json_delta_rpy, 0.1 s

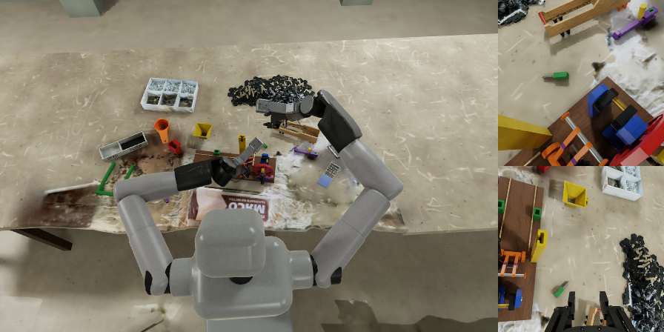R 584 -120 228, 41 52 -75, 91 -16 38, 31. L 468 -31 43, 46 -31 -83, -73 -66 -16, 0. Camera -122 -22 1145, 48 -1 -88, -5 -100 -1

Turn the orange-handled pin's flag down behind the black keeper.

{"left": {"position": {"x": 1.9, "y": -0.9, "z": 2.7}, "rotation": {"roll": -0.3, "pitch": -0.4, "yaw": 0.1}}}
